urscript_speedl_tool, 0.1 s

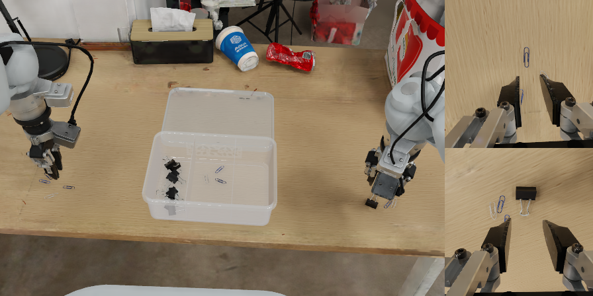R 345 803 597, 11 97 23, -89 -1 45, 34. L -348 808 632, 0 100 0, -6 0 -100, 20. Camera 865, 1 75 66, 100 -1 0

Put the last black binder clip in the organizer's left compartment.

speedl(in_tool([0.032, -0.002, 0.083, 0.03, 0.15, 0.03]), a=5) # right
rq_move(166) # right
speedl(in_tool([0.000, 0.000, 0.000, 0.00, 0.00, 0.00]), a=5) # left
rq_move(206) # left
